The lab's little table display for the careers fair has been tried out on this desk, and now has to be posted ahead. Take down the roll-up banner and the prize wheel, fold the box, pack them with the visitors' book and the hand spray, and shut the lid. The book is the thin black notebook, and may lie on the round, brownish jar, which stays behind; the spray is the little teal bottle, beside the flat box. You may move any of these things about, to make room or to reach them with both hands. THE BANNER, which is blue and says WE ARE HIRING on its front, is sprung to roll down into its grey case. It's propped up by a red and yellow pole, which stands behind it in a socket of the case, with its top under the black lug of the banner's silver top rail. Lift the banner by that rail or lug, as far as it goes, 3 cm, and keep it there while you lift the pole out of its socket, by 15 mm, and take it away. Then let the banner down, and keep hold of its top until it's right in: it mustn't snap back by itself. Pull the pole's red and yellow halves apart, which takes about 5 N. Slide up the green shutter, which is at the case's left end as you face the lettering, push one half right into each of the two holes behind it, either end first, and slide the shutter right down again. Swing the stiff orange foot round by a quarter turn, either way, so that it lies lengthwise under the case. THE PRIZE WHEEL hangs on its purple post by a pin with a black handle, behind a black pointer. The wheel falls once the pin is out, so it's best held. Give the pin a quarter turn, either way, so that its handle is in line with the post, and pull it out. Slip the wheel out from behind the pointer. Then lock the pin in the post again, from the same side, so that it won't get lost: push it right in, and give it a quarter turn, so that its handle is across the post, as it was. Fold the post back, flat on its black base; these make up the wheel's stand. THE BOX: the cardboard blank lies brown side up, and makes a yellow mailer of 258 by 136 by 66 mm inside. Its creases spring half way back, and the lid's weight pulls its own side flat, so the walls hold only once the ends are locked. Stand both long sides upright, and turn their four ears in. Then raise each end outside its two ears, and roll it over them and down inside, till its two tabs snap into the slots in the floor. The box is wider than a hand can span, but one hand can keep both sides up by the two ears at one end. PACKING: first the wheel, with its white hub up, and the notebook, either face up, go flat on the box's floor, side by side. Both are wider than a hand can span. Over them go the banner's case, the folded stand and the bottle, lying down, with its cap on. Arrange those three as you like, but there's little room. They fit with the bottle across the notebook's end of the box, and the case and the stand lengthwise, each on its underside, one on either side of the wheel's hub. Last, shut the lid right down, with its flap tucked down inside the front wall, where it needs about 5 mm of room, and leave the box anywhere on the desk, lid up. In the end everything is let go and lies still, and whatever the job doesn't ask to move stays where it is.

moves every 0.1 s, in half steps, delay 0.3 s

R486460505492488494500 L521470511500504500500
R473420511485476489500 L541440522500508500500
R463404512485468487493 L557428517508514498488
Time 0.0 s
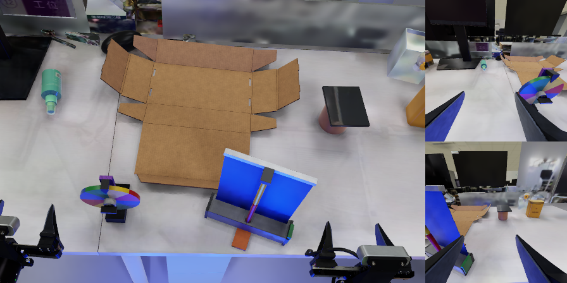C559 R575675314504498600600506496088 L424676323509509599599491492088

R462422510485468487493 L563440509512518495488
R470452508485474489500 L550468501506516498493
R472462507485476489495 L554472499506518498489
R470464508483474489495 L562474499506522498489
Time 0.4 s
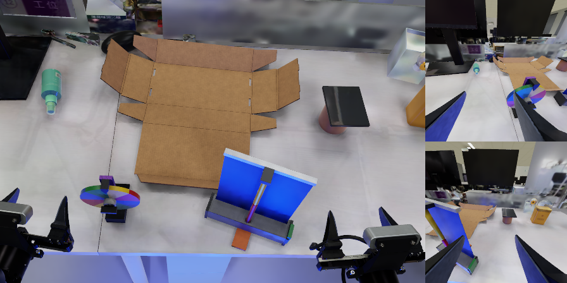C559 R571662315492506599600500508084 L434669326519510598598491482080

R474470505487476491500 L556476499506520496494
R472478503487476489495 L556476499508520496489
R468482506485474489500 L566476499508524496489
R474482505487476491500 L558478499508522496493
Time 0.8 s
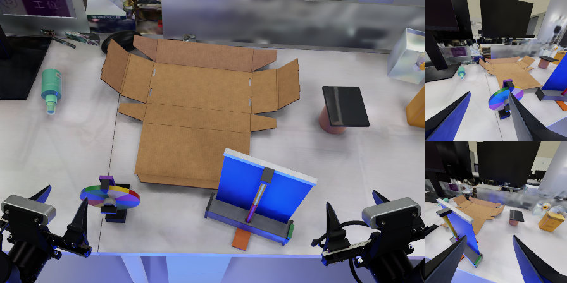C559 R567653317478517596597495523078 L446666325533509594594490468067

R472486503487474491500 L560478499508522496489
R468488504485472489500 L570478496508526496490
R472490503489476489500 L560478497508522496494
R472492501487476489493 L562478497510524495491
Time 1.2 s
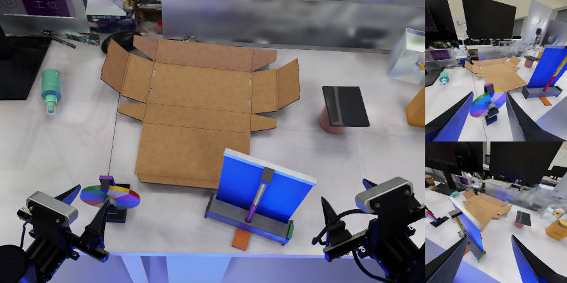C559 R563650319467527590593492537074 L458665325546508588588489455055

R470490504485474489493 L568480498510526495492
R472488503487476491500 L560480497508522496495
R472494501487476491500 L562478495508524494493
R470494502486472491500 L568480496508526494494
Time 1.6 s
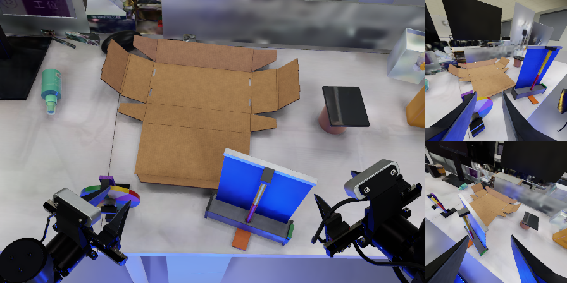C559 R559648321457537582586489550069 L470665325559507580581489442042

R472494499488476493500 L560482495508524496500
R472496499486474493495 L562480495510524495494
R468494500486472491495 L570482496510526495494
R472496499488476493500 L560486497508522496500
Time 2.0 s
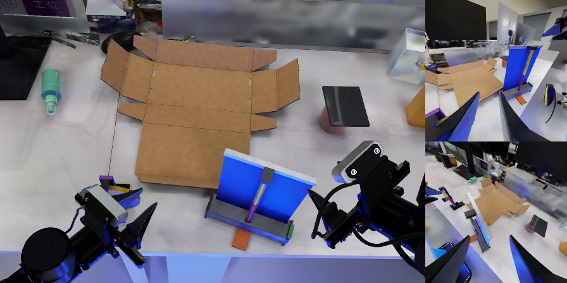C559 R555647323449547572577489563067 L483665324572505569570489429034

R472498497486476491500 L562484495508524494500
R470496500484472491500 L570486494508526496500
R476498499486476493500 L560488495508524496500
R476502495486478493500 L558490495508524496500
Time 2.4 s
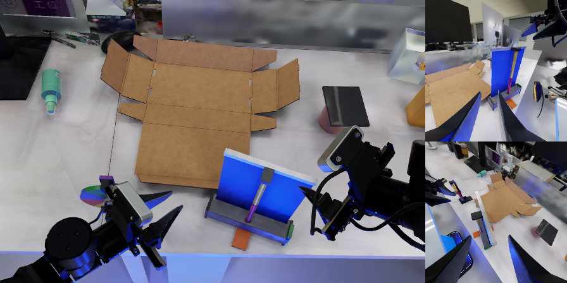C559 R551646324443556561568490573063 L494664323581503559559490420029

R474500495488476493500 L558492497506522496500
R474500497488478493500 L558492495506520496500
R486502495490486495500 L536490494506514496500
R488500495492488496500 L528490501506508496500
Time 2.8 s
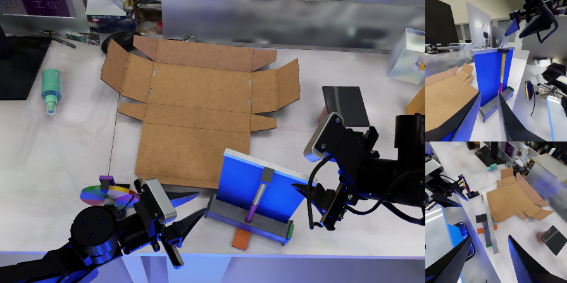C559 R546645326439565546555493583063 L507665323589501545545490411029

R490500497492488496500 L526488507504504498500
R488502497492488496500 L526490507504504498500
R490502495494490496500 L522492505
R492500494494492496500 L518496503
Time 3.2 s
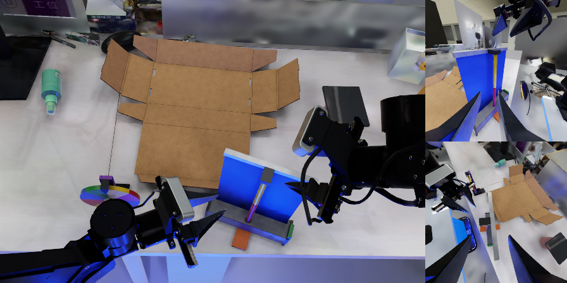C559 R543646326438569537547496588063 L515665323593499537537491408029

R492500496494492498500 L516492503504502498500
R492500496494492498500 L516492505
R492500494494492498500 L516490503
R494498492496494498500 L514490503504502498500
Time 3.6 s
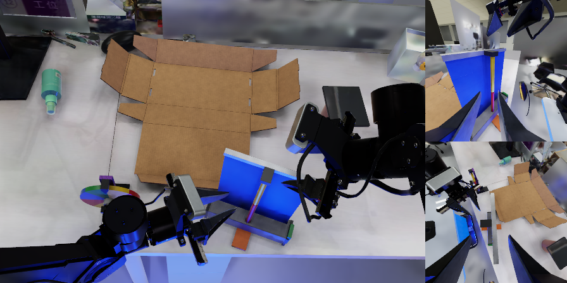C559 R542646327438572531542497591063 L519665323593499536535491407029

R496500492 L508490502
R498500494 L502492502
R498498496 L500492502
R498498496 L500492502
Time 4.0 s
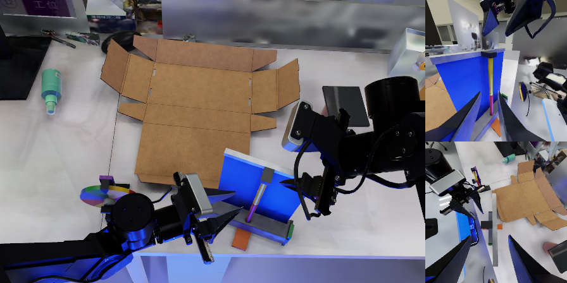C559 R541646327438574527539499592063 L522665324594499534534491406029

R498498494 L500492502
R498500494 L498492502
L498494502
L500494502
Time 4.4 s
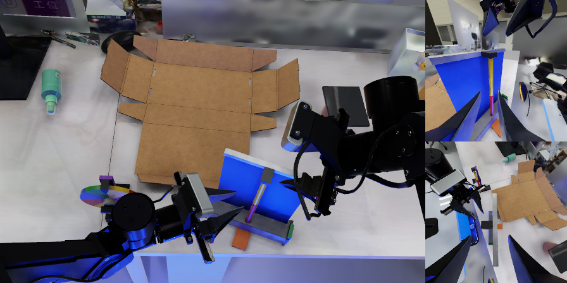C559 R541646327438574527538499592063 L522665324594499534534492406029

L500494500
hold
hold
hold
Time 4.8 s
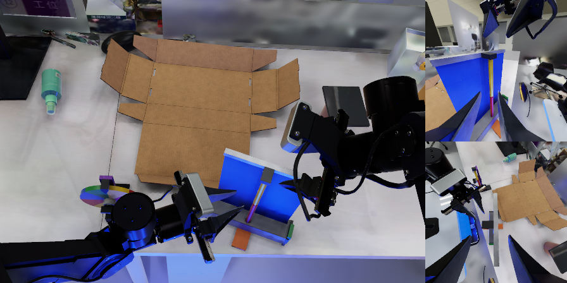C559 R541646327438574526538499592063 L522665324594498534534492406029

R484516503 L522498509
R470532508 L547498520
R465540514500500502500 L559502521
R471534518 L553508519
R481524515 L539508516
R491512513 L520508509
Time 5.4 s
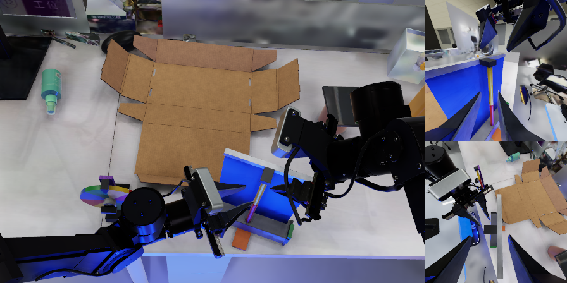C559 R537650326437574524536501593063 L528662326594496533533493406029

R501502510 L506508504
R502500508502504500460 L502508500500500500471
R504500506502502498460 L502508500500500500471
R502500506502502498460 L502506500500500500484
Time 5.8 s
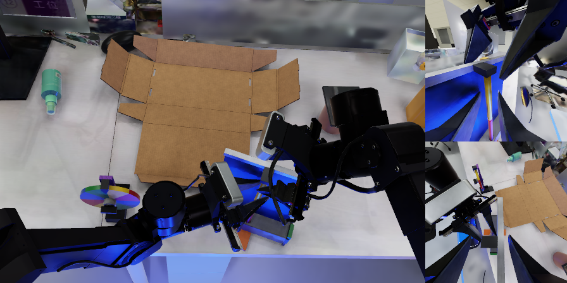C559 R533655328436573524536501593063 L534663329594497533533493406029

R502500502500502498464 L500506500498498502491
R502500502500502498464 L500506500498498502491
R502500502500502500464 L500506500498498502491
R502488502 L500506500
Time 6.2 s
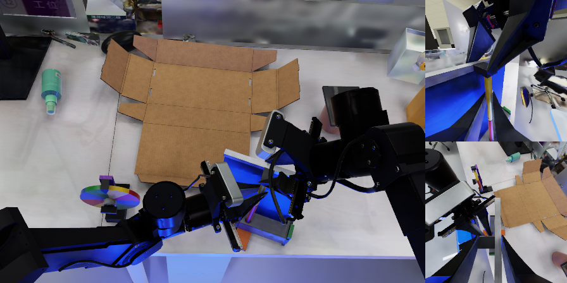C559 R533654328436573525537500593038 L534663329594496533533493406010

R502476502 L500506500
R502472500 L500506500
R500482500 L500506500
R500486500 L500504500
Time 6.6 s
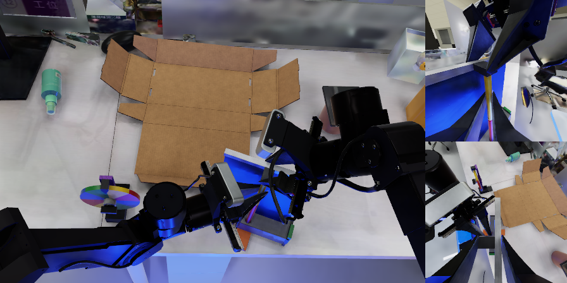C559 R533653328437573525537500593038 L534663329594496534534493406010

R500484502 L500504500
R500480500 L500504500
R500482500 L500504500
R500482500 L500504500
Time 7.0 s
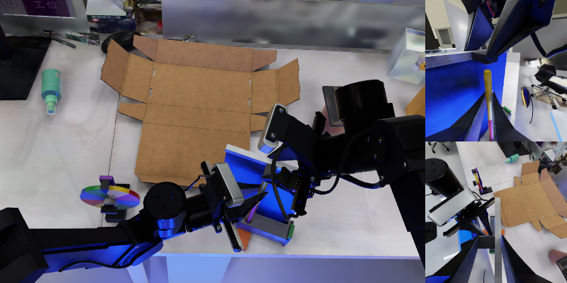C559 R533650328437574525537500593038 L534663329594496534534493406010

R500486500
R500492500 L500504500
R500496500
R500496502
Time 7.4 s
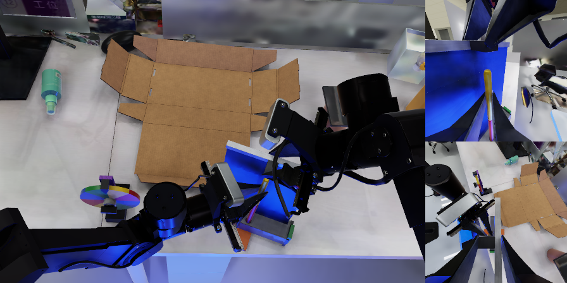C559 R533648328437574525537500593038 L534663329594497534534493406010

R500496502
hold
R498496500
R498496500
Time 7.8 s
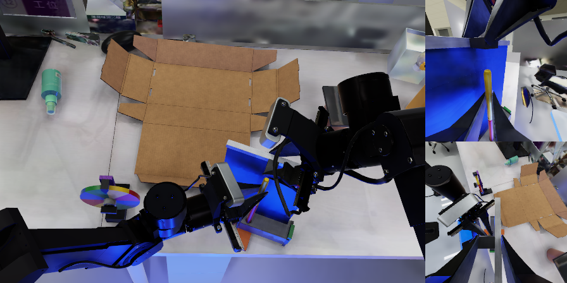C559 R533647328437574525537500593038 L534663329594497534534493406010

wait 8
L500482500
L500464500
L500466500
L500468500504500494491
R500500504 L483468479506500492491
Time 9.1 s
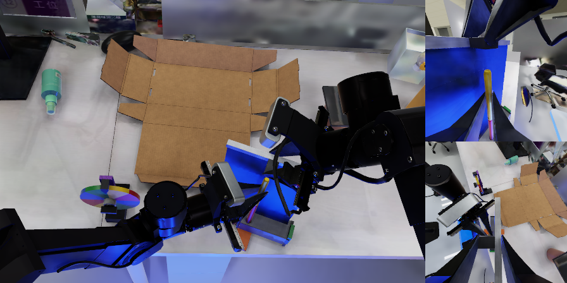C559 R533647328437574525537501593038 L534663329594499534534492406010

L464466458508500492491
R502500506 L444468463508502492491
R511504511506502492490 L433472475506504492491
R513506511506502492490 L433474483504506492491
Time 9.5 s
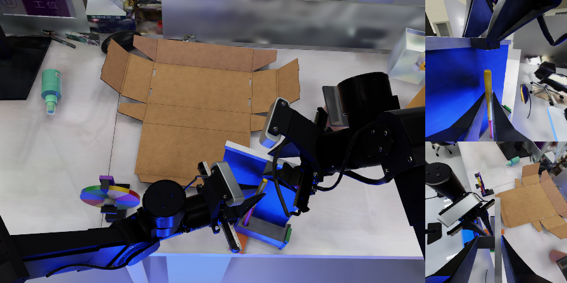C559 R532646327435572523537503593038 L532662327594502535535492407010

R519510515507504490490 L428476498495498486491
R529514521507508484490 L423482512485492483491
R539518526509512478490 L439488517483492485491
R550522529509516474490 L454494530475486483491
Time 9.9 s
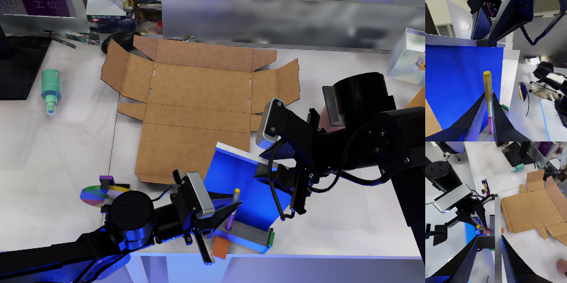C559 R528645325429568519532507594038 L520660322594500534534492406010

R556526531511516471490 L458500544465478482491
R556556531511516471490 L459502552459474480490
R556586531511516471490 L455506560457470478490
R560588531508516468490 L457506558465468482490
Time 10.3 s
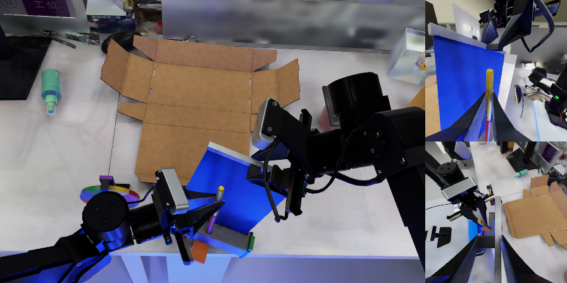C559 R525644324426565516529510595038 L514658321594496533532485406010

R564598531506518464490 L453504567465464482490
R568612529506520462490 L448506575461460482490
R572606530506520460490 L448506577463458484490
R576610530504522456490 L440508585463454484490
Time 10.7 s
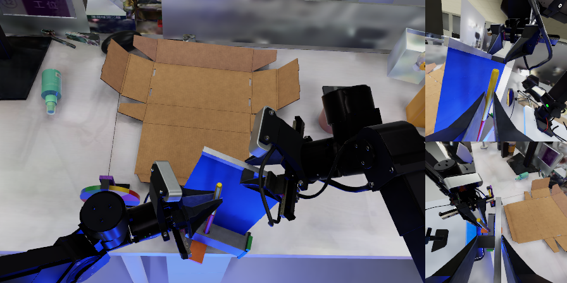C559 R523649324422561516527509596038 L513658323594494535530465412013

R580624530504524454490 L437508593459450482490
R582618528502524452490 L437508591461448484490
R588626529501526450490 L438508587471450487490
R592640527499528448490 L438506581482452491490
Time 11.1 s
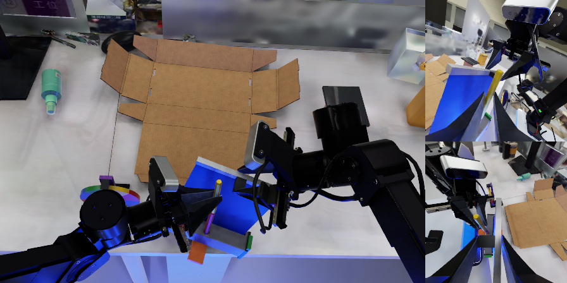C559 R521658325420557516525508597039 L512659324593495536529450418015

R593624525497528446490 L442504577488454493490
R596604529497530446490 L442498577492454494490
R588606527496528454490 L446486573500456492487
R536596506495512480490 L479472529506484492500
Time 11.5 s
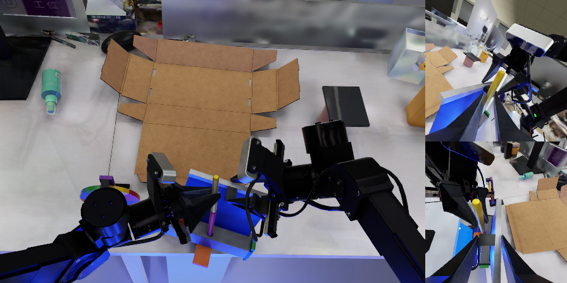C559 R520669325419556516523506597039 L511661326592498540531440426015

R497572482490498499490 L508468492510506491500
R505592482486502493490 L509478489508506494500
R500500500500500500490 L500500500500500500500
R500500500500500500490 L500500500500500500500
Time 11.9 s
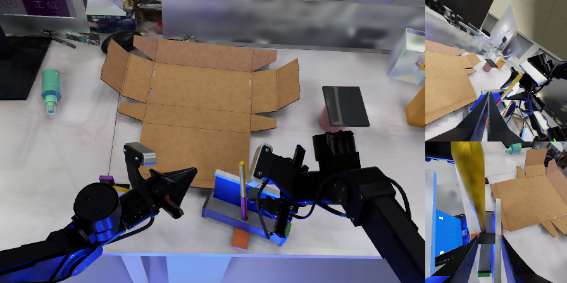C559 R531680331432567530535494593038 L501663338580501560547436439000

R500504496
R487504487494496508490
R487502483492494506490
R487502483492494506490
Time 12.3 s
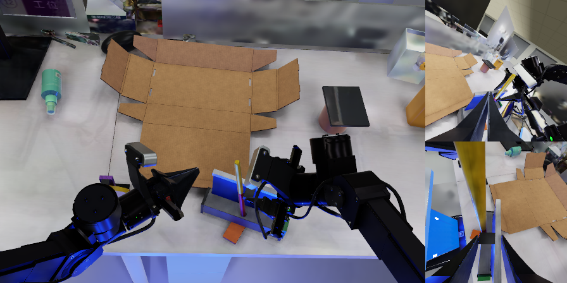C559 R531682333432566532535491593038 L502662337581498559545436437000

R487502483492496506490
R487502483490496507490
R487500483492496506490
R489500485492496506490
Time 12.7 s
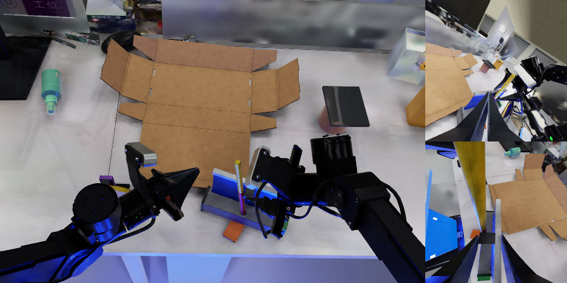C559 R531682333432566533535490593038 L502662337581498559545436437000

R491500486492496506490
R494500492496498504490
R496500494
R496500494
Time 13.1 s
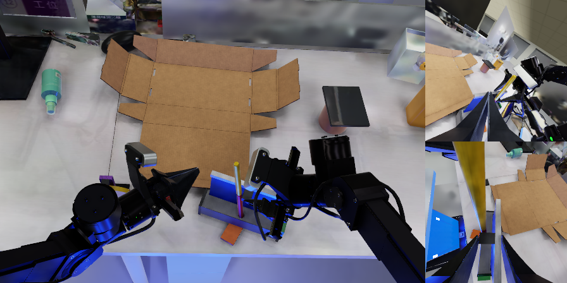C559 R530683332431566531534492594038 L502662337581498559545436437000

R496500496
hold
hold
hold
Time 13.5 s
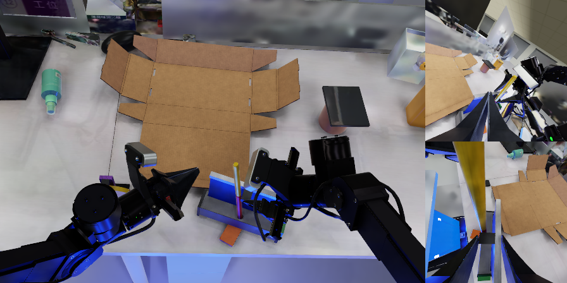C559 R530682332430565530534493594038 L502662337581498559545436437000

hold
R500486494494500496490
R497472488488502495490
R499460488486502493490
R502450500491504490490
R504440508497504490490 L508506492514506503514
